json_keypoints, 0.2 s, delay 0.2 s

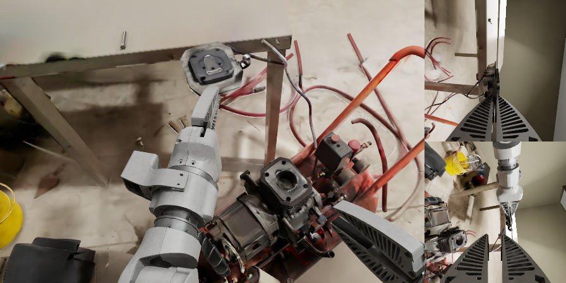R 540 42 865, 63 73 -29, 33 9 94, 26. L 721 267 866, 99 3 -16, 16 6 99, 4. Camera 363 142 1353, 47 19 -86, 21 -97 -10
{"right": {"points": [465.0, -44.5, 899.6, 532.5, 40.5, 843.4, 547.7, 44.5, 886.9]}, "left": {"points": [603.0, 263.1, 885.7, 723.3, 267.5, 878.1, 719.5, 266.1, 854.5]}}

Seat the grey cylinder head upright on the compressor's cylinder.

{"right": {"points": [465.3, -44.7, 900.0, 532.5, 40.2, 843.0, 548.2, 44.4, 887.7]}, "left": {"points": [566.1, 232.7, 886.2, 685.8, 230.7, 873.4, 682.0, 229.2, 853.8]}}
